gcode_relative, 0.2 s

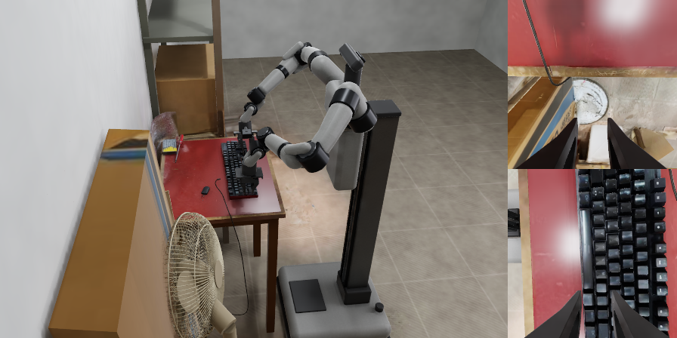R 355 -206 121, -2 41 -91, 100 -1 -2, 25. L 374 81 122, 3 2 -100, -100 -2 -3, 24. Camera 509 1584 1260, -8 -82 -56, -99 10 0

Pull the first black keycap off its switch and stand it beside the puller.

T1 G91 G1 X5.9 Y-3.6 Z-5.5 A2.9 B0.1 C-0.5 S25.5
T2 G91 G1 X8.7 Y-17.7 Z-4.0 A-0.3 B0.0 C-0.3 S24.1
